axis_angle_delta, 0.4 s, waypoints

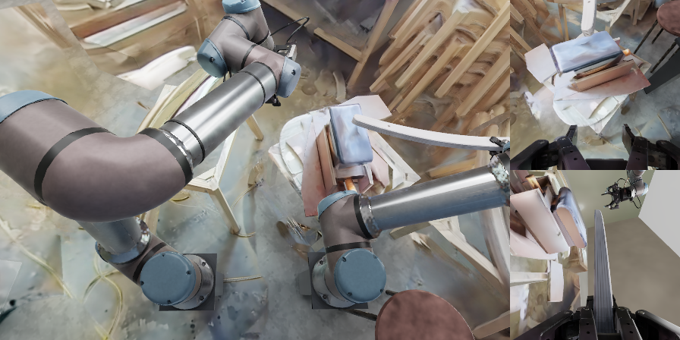R 387 -723 250, 73 67 -9, 20 -9 98, 23. L 519 -59 332, -9 -34 -94, -95 31 -3, 64. Camera -34 14 1018, 41 1 -91, -1 -100 -1

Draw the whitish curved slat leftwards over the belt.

right position: -0.5 -2.9 -5.7; rotation: -0.33 -0.92 -0.20 18.7; gripper: 0.0
left position: -0.4 -3.9 -1.6; rotation: -0.18 0.06 -0.98 3.8; gripper: 6.4
